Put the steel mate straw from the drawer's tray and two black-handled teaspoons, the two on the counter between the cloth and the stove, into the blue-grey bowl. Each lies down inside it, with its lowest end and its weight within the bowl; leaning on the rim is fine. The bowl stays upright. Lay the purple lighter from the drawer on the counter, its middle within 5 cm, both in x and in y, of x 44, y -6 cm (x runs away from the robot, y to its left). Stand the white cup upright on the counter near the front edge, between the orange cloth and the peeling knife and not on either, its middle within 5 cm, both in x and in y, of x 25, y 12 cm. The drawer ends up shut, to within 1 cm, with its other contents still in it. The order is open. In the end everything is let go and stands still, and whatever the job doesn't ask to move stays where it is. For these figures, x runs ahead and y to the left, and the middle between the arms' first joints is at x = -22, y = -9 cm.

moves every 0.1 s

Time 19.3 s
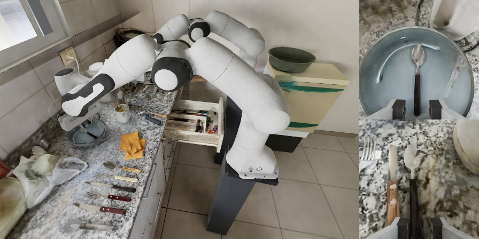C541 R415666532495596474402500518023e527572529 L383650413495600502549501587025e495558386

R493513501 L522486505500479495507
R493514501 L521492507499474495507
R493514501 L521494509499472495509
R492514501 L521493510499471495505
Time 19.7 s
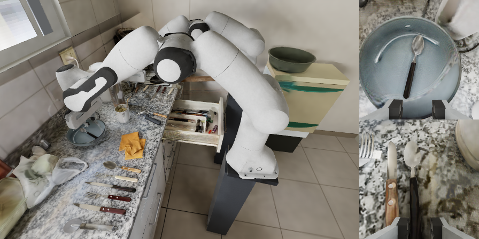C541 R415668532495596474402500518023e527573529 L389648415500600502528498596032e497552388

R492512501 L522492510499471496508
R492510501 L522491510498471496506
R492508501 L523491510498471495508
R493508501 L523491511499471495506
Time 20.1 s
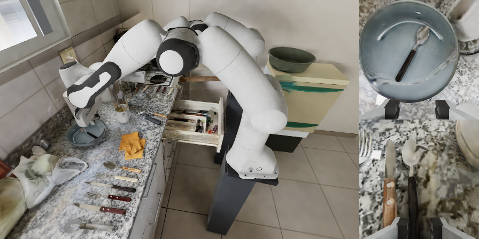C541 R415669532495596474402500519023e527574529 L395646418505600502501498600040e500549390

R493508501500501500495 L522492513499471495509
R493507501500501500495 L521493514499471495506
R493507501500500501491 L521494515499470495508
R493504502500500501494 L520495517499470496505
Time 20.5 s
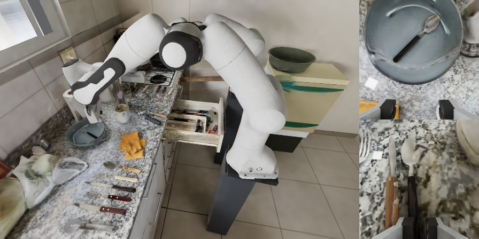C541 R415670531497596473402502519010e527576529 L400644422509599505472498596047e502545392

R494504502500500502494 L520495519499471497508
R493505502 L521496521499471497506
R493505502501500502506 L520496523500471497508
R494505502501500502505 L519497524500471498505
